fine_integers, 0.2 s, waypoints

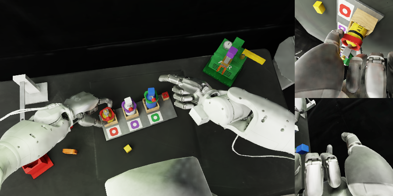R 480 -79 267, 34 94 5, -29 6 95, 38, tips -54 -71 200, -51 -117 200, -27 -76 100, -7 -79 93, 14 -82 84. L 461 127 72, -18 -47 -86, 94 -35 -1, 51, tips -51 66 198, -50 129 198, -26 77 98, -6 78 94, 16 80 88. Camera 170 25 1028, 32 -6 -94, -18 -98 0
47955,-7913,26750,515,18975,18852,3800,-5439,-7103,20037,-5109,-11746,19964,-2736,-7605,9981,-702,-7870,9259,1384,-8202,8449,46115,12746,7170,22758,15900,-6219,5064,-5121,6576,19777,-5038,12857,19849,-2582,7722,9843,-554,7832,9399,1588,8046,8816

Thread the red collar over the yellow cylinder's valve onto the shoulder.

47951,-7923,26728,527,18981,18854,4046,-5441,-7123,20033,-5085,-11688,19951,-2737,-7606,9980,-703,-7872,9256,1391,-8193,8459,46108,12742,7105,22759,15917,-6222,511,-5123,6570,19777,-5031,12840,19847,-2578,7716,9851,-554,7832,9399,1592,8041,8822
